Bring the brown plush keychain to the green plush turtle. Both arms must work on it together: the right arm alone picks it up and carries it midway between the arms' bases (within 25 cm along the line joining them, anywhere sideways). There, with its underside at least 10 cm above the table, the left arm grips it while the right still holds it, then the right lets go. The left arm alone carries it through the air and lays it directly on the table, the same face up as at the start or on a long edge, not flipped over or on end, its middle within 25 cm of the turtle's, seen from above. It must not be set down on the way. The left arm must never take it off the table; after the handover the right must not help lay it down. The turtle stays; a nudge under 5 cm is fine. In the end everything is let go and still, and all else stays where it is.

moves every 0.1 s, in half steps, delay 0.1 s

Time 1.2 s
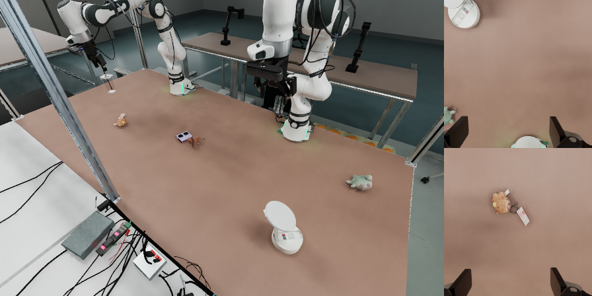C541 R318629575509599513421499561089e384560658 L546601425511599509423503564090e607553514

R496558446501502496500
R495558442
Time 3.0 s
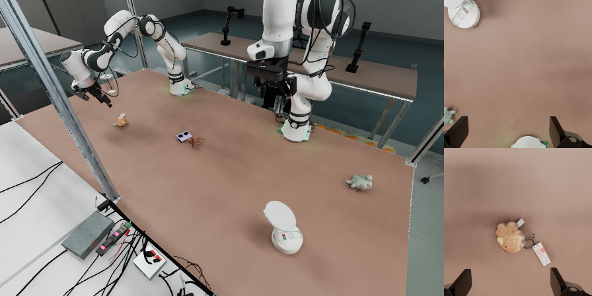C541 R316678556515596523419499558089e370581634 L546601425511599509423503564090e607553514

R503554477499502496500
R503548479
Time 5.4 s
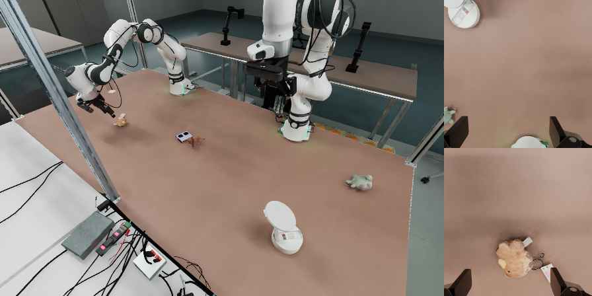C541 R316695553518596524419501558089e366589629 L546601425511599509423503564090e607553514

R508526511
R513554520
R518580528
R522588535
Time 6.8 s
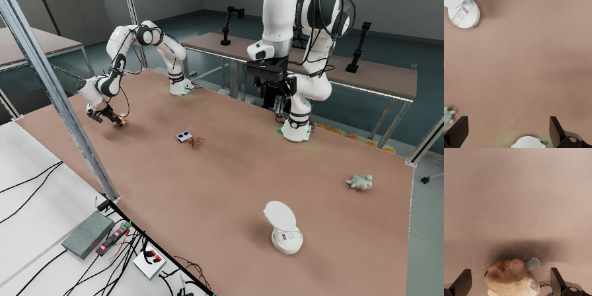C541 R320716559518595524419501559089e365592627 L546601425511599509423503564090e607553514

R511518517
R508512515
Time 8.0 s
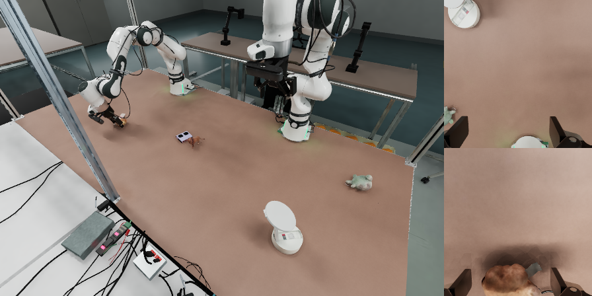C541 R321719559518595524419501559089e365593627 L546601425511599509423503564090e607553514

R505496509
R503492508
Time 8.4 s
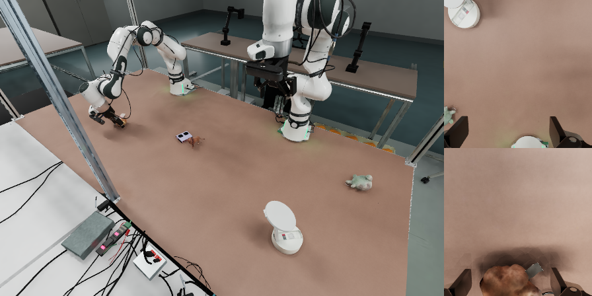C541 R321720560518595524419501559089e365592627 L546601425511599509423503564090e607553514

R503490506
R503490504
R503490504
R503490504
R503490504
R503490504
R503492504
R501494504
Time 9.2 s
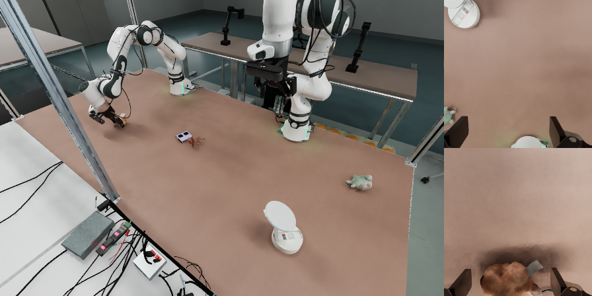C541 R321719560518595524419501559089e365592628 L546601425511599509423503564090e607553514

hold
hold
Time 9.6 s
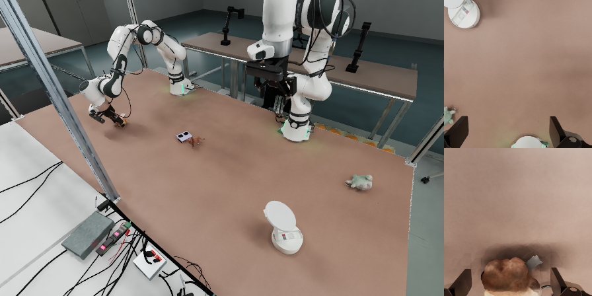C541 R322718561518595524419501559089e366591628 L546601425511599509423503564090e607553514

hold
R498502500500498500460
R498502500500498500460
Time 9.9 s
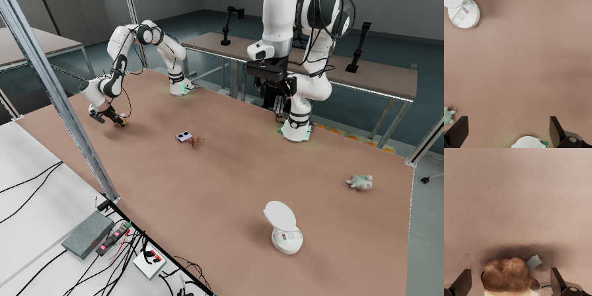C541 R322718561518595524419501559088e366591628 L546601425511599509423503564090e607553514

R498502500500498500460
R498502500500498500460
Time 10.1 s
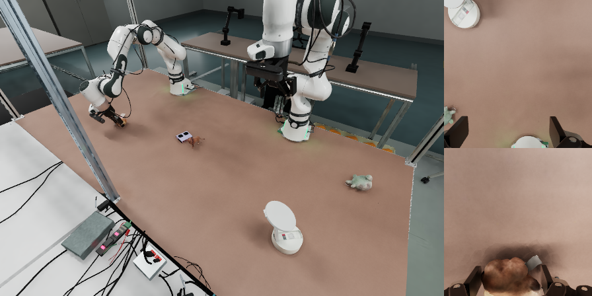C541 R322718561518595524419501559066e366591628 L546601425511599509423503564090e607553514

R498504500502498500460
R498504500502498500460
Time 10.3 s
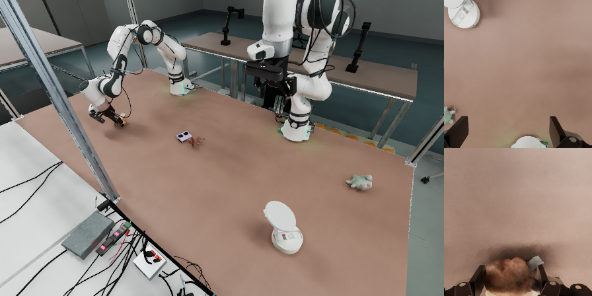C541 R322718561518596524419501559062e366591628 L546601425511599509423503564090e607553514

R498504500502498498460
hold
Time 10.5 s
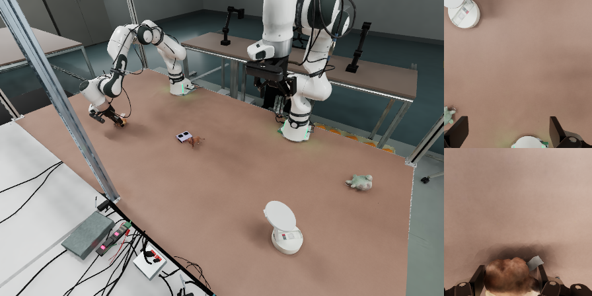C541 R322718561518596524419501559062e366591628 L546601425511599509423503564090e607553514

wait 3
R511478504 L489506510502494500500
R522454511 L477512520502488498500
R534428513 L463520534504480497500
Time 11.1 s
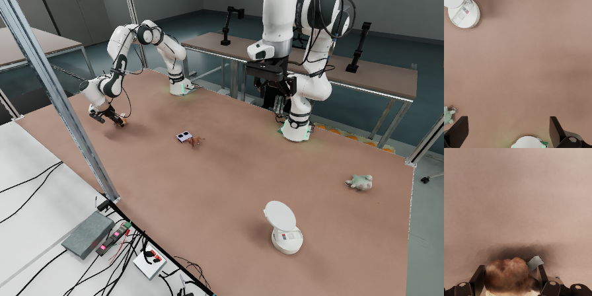C541 R322718561518595524419501558062e366590628 L545601426512599509422503563090e606553514

R547406515 L450526546506476497500
R557394517 L443530553508474499500
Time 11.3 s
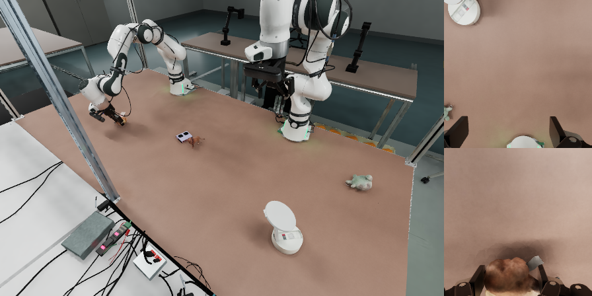C541 R323714561519595524419501558062e367588629 L543602427512599510420504559090e606553514

R549414519 L456522543506478499500
R559424515500508502490 L455524547506476499500
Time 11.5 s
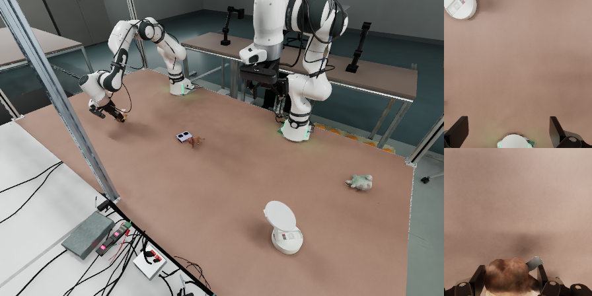C541 R326707562519595524418502557062e369584631 L539605431512599512416504554090e605553514

R568432510500514502490 L449526552508472499500
R576434505500516502490 L442528559508470499500
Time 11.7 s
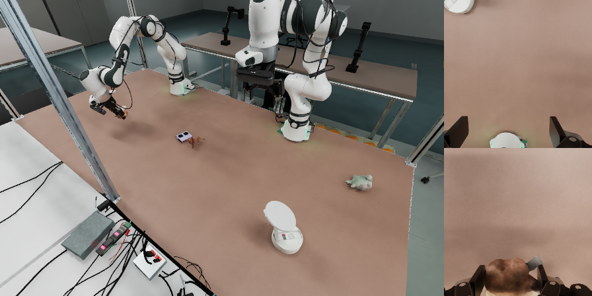C541 R329702562519595524418502557062e372580634 L537606433512598514413503550090e604553514

R586440495502526502490 L435532565510466498500
R589446488502534502490 L429536568510464498500
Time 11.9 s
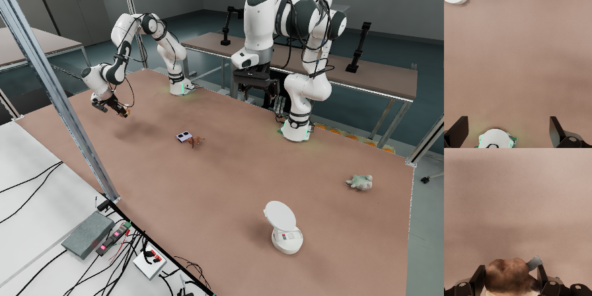C541 R334698561520595523420502560062e374577635 L533608437511598516410503543090e604553514

R583456487502536502490 L434534561508466499500
R584466481502540502490 L434534559508466501500
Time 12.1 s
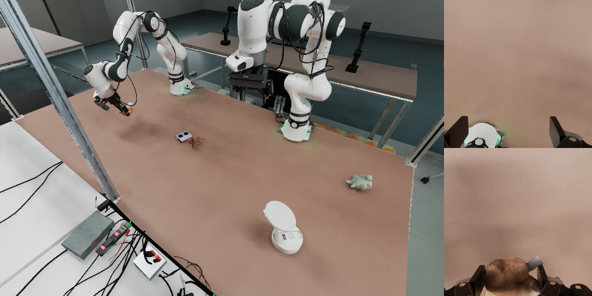C541 R340695560521595522425502566062e376575637 L528611442511597520406503535090e603553513

R585472477500542502490 L434534557506466501500
R585476473500540502490 L436532556506466501500
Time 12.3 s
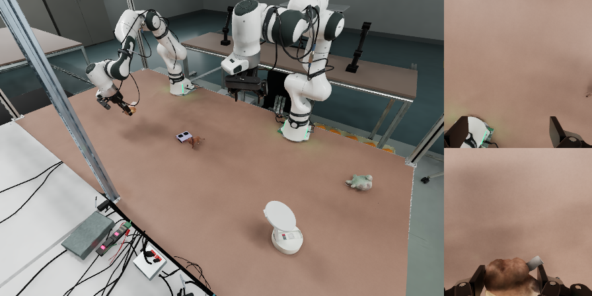C541 R346693558523595520431501573062e378573637 L523613446509597522404503528090e602554513

R586478468500540502490 L434534559506466501500
R588478466498542502490 L433534561509466503500
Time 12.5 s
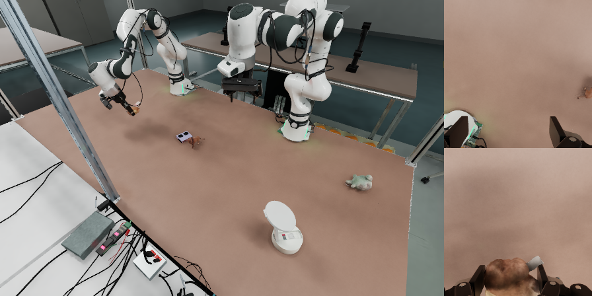C541 R353692556526595518439501579062e380572638 L519616450508597524402503520090e601554513

R584480465499542504490 L434532559509466503500
R584480465499542504490 L434534559509466503500
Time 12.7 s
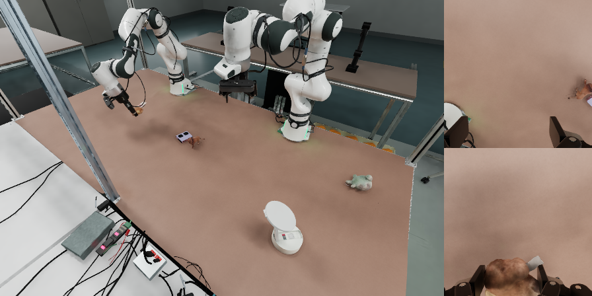C541 R359691552527595516446501584062e382572638 L514618454505596527401502512090e600554513

R588478464499542504490 L432534559509464503500
R584478467498540502490 L434532559507466503500
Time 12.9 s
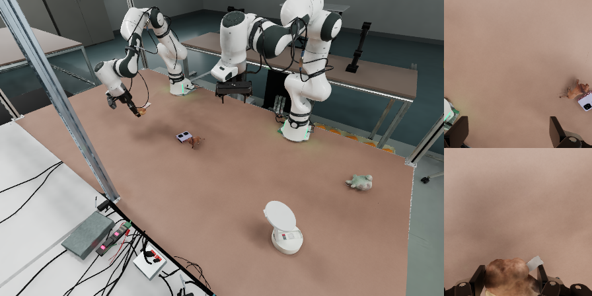C541 R365690549528595513455501589062e384571638 L510621458503596529400502503090e600554513

R586478467498542502490 L434532561507464503500
R586478465498544502490 L433534563509464503500
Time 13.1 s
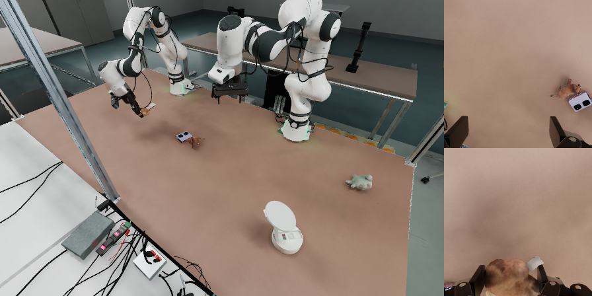C541 R372689546530595511463501593062e386570638 L505623462500595531400502495090e599554514

R582478467501542504490 L436532560509466503500
R584478467501542504490 L436532560509466503500
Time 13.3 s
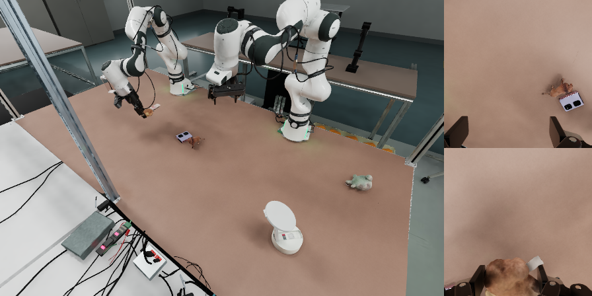C541 R378688543530595508473501596062e388569639 L500626467497595532401501486090e599554514

R586478465498542502490 L434532561509464505500
R584478465498542502490 L436532558507466505500
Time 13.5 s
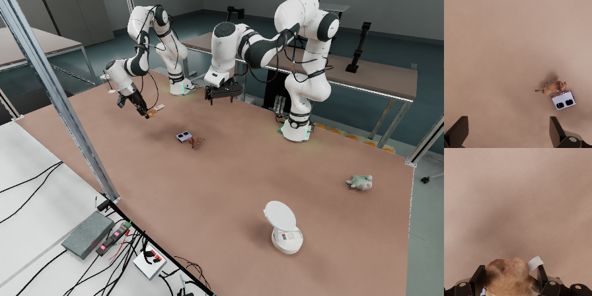C541 R384687540531595505482500598062e390569639 L496628471494594534402501479090e598554514

R584478467498542502490 L436532560507464505500
R586478465498542502490 L435532563507464505500
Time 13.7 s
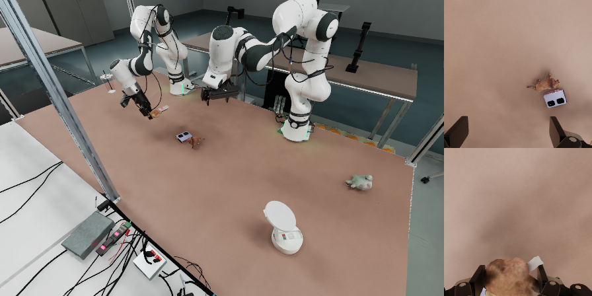C541 R390686537531595502491500600062e392568639 L491631474490593534404500471090e598554515

R582478467498542502490 L439530562509466505500
R584478465498542502490 L439530562509464505500
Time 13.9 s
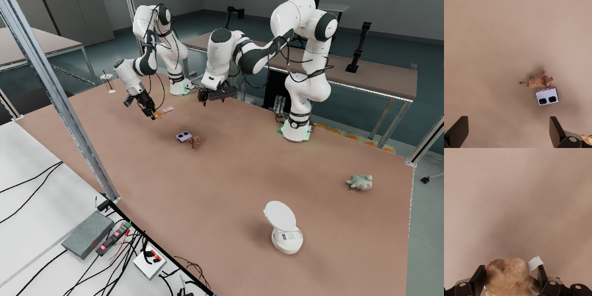C541 R396686534530595499501500600062e394568639 L486633479486593535407500463090e598554515

R586476465498542500490 L437532562509464505500
R582476467498542500490 L438530558507464505500
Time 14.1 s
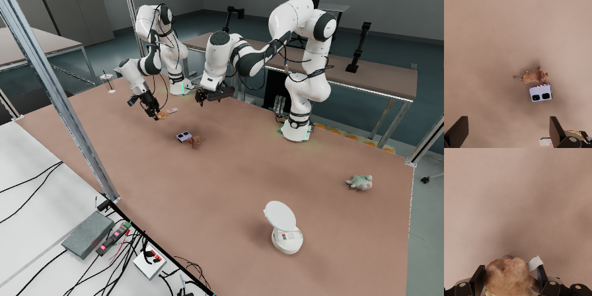C541 R403685531530595497511500599062e396567639 L482636483482592535411500455090e597554516

R584476465498542500490 L438532560507464505500
R586476465498542500490 L436532560507464505500
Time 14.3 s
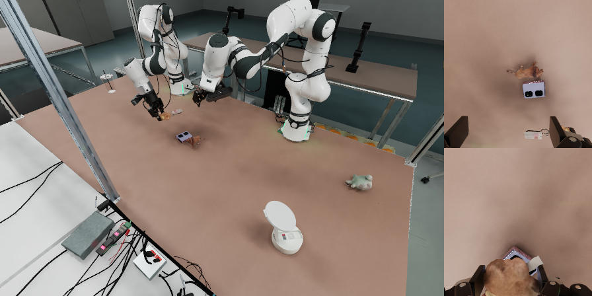C541 R409684528529595494520500598062e398567639 L477638487478591535415500447090e597554517

R584478465498540500490 L438530560507466505500
R586478465498542500490 L440534558507466507500
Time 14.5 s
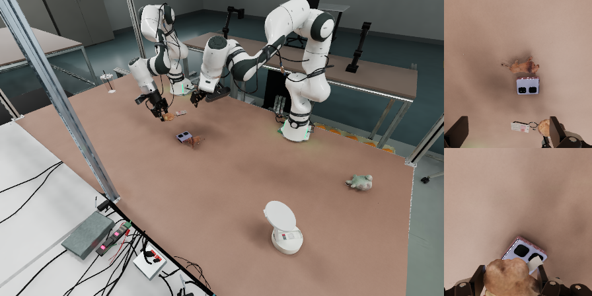C541 R415683526528595491530500596062e400567639 L473641491474591533420499440090e596554517

R585478463498542500490 L440538556507464507500
R579480461498540500490 L443540551507466507500
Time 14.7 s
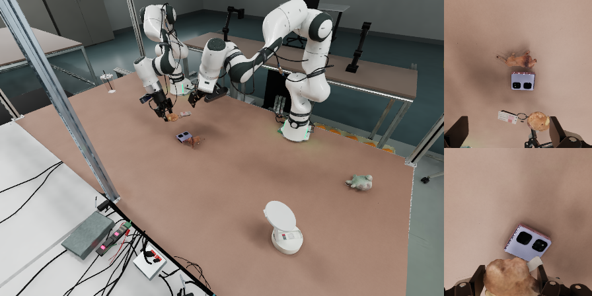C541 R422682523528595488539500592062e402567639 L468643495470590532425499434090e595554518

R567482463498536502490 L450544544507468507500
R551484466501530504490 L459542537507470505500
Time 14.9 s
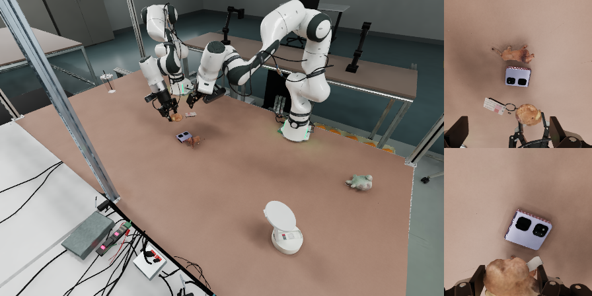C541 R429680521528595485548500588062e404567638 L464647498466589531430498428090e594555518

R536488468499524504490 L466538528507474505500
R523490468499520506490 L471530523505478505500
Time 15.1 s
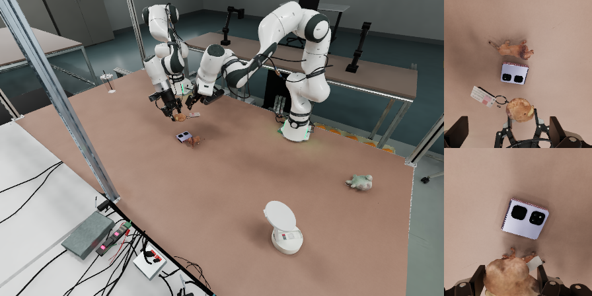C541 R433679520527595484554499584062e406567639 L461650501463588529435498424090e593555518

R517494467499516506490 L477522520505482503500
R512496470499512506490 L480518517505484503500
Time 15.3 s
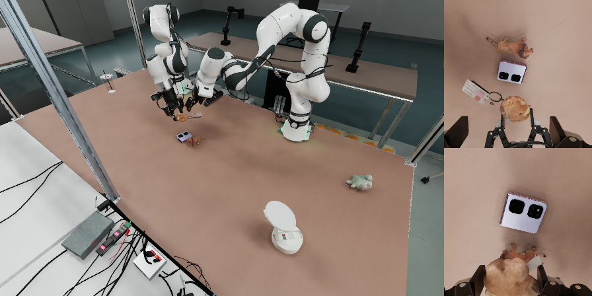C541 R436679519527595483557499582062e407567638 L459653502461588528439498421090e592555518

R508498470497510507490 L482514517505486503500
R506500473497508507490 L484514515505488503500
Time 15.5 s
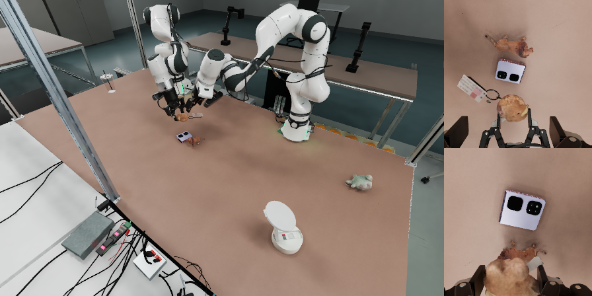C541 R437678518526595483559498580062e407567638 L458654502460588527441498419090e591556517

R504500473497508507490 L486514514503488504500
R506498475499508506490 L486514514503488504500
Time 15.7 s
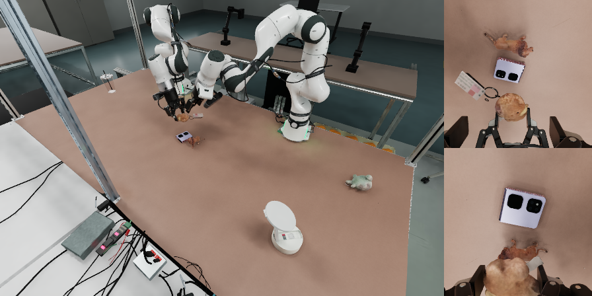C541 R438678518526595482561498580062e408568638 L458655503459587527443498418090e590556517

R504498475499508506490 L488512514503490504500
R502498475499506508490 L490508514503492504500
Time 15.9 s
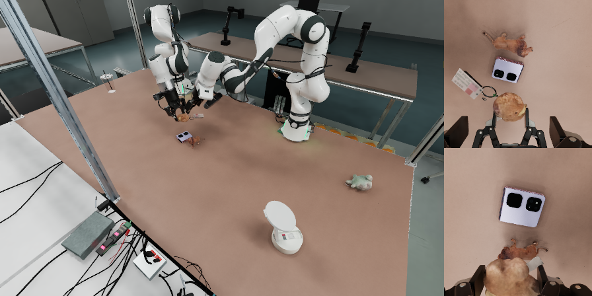C541 R438678518526595482562498579062e408568638 L457657503458587526445498417090e590556517

R499498478497504509490 L492502511502494502500
R499498480497502507490 L494500511502494502500
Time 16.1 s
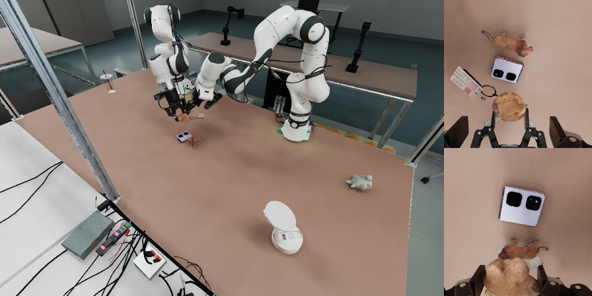C541 R439678517526595482562498578062e408568638 L457657503458587525445498416090e590556517

R497498480497502507490 L493498509
R497498480497502507490 L493498509
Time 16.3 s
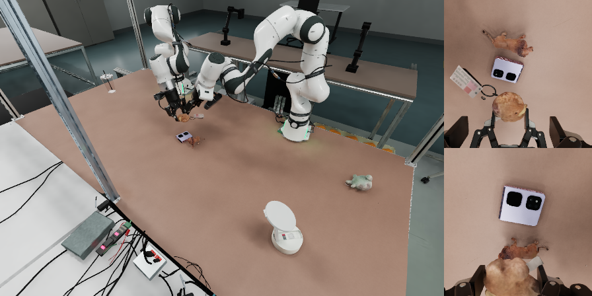C541 R439678517525595482562498578062e408568638 L456658504458587525446498416090e590556517

R497498480497502507490 L495498509
R497498480497502507490 L495498509
R497498480497502507490 L495498509
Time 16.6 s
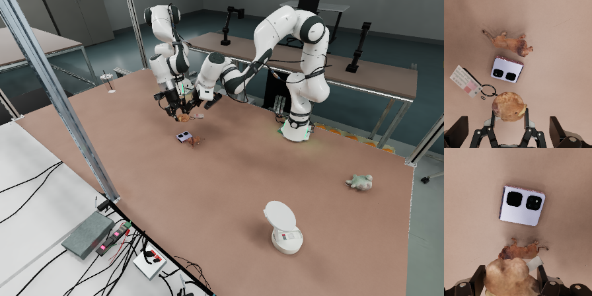C541 R439678517525595481562499578062e408568638 L456658504457587525446498416090e590556517

R499500482 L495498509
R500500488 L495498509
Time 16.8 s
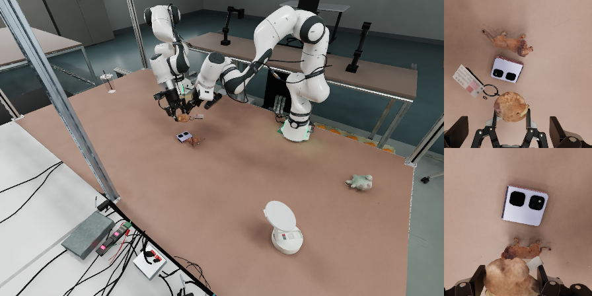C541 R438678516524595481563500578062e408568637 L456657504457587525446498416090e590556517

R501502492 L495498509
R499502496 L497498507
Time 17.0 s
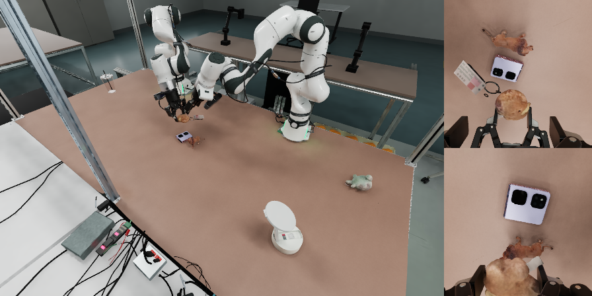C541 R439678515523595480563501578062e409569637 L456657504457587525447498415090e590556517

hold
hold
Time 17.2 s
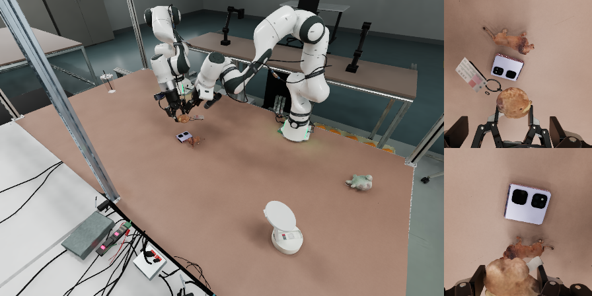C541 R439678515523595480563501578062e409569637 L456657505457587525447498415090e589556517

hold
hold
L489524508
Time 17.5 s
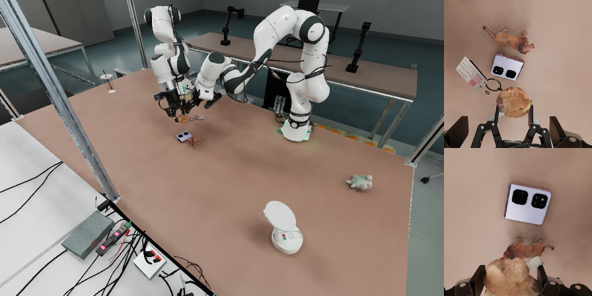C541 R439678515523595480563501578062e409569637 L456657505456586525447498415090e589556517

L476548516
L465572524502498500500
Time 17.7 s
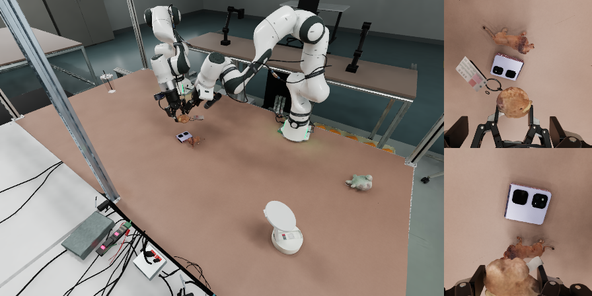C541 R439678515523595480563501578062e409569637 L455658505456586525448498415090e589556517

L458582527
L457578525
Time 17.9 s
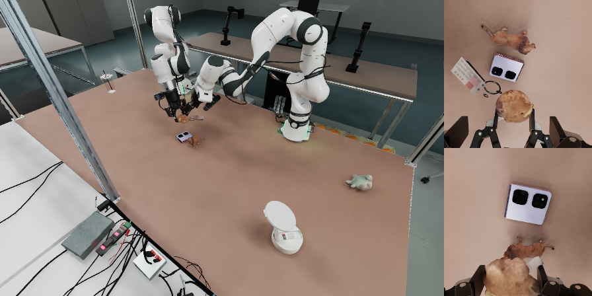C541 R439678515523595480563501578062e409569637 L453663507456586525448498414090e586558516

L460560518
L463544512
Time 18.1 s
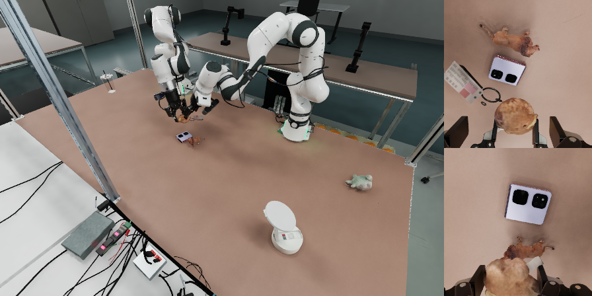C541 R439678515523595480563501578062e409569637 L452670509456586525449499414090e582560515

L467530509
L471522507
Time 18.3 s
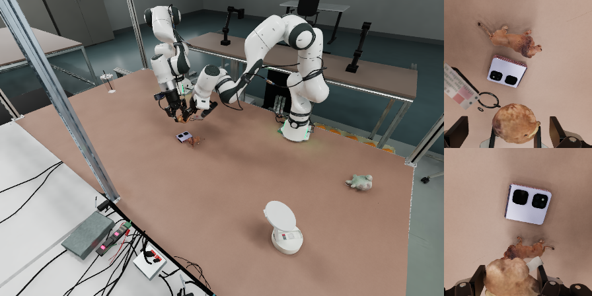C541 R439678515523595480563501578062e409569637 L450674510456586525449499414090e579561513

L475518506
L477514506
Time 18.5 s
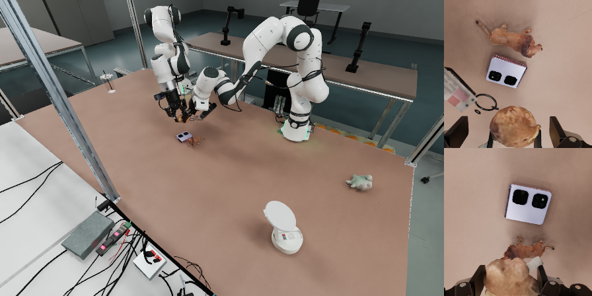C541 R439678515523595480563501578062e409569637 L449675510456586525449499414090e577562513

L479514505
L478514503
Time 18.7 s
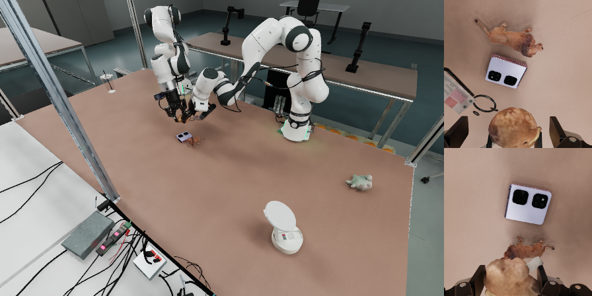C541 R439678515523595480563501578062e409569637 L448677511456586525449499414090e576563513

L478516503
L478514503
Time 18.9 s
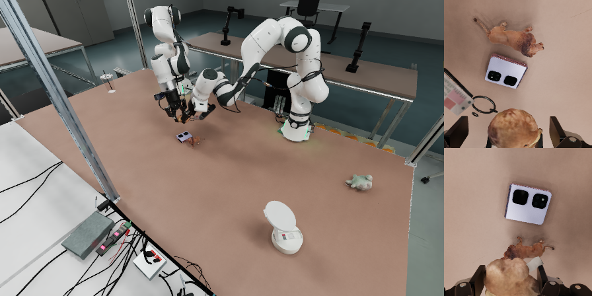C541 R439678515523595480563501578062e409569637 L447678511456586525449499414090e575563512

L480510501
L484506500
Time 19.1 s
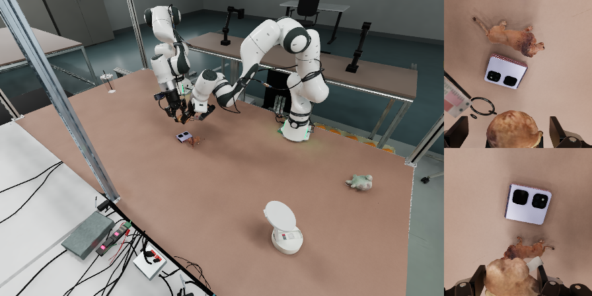C541 R439678515523595480563501578062e409569637 L447679512456586525449499414090e574564512

L486502498
L488500498
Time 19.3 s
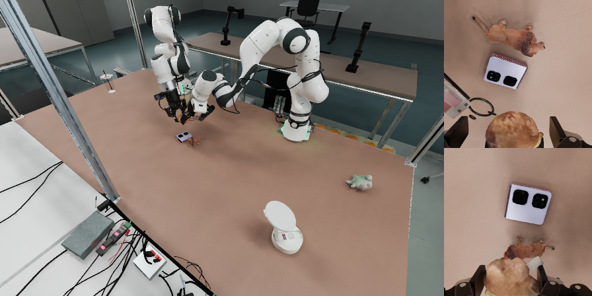C541 R439678515523595480563501578062e409569637 L446679512456586526449500414090e574564512

L488498498
L490498498
L490500498
L490500498
L490500498
L490500498
L490500498
L490500500
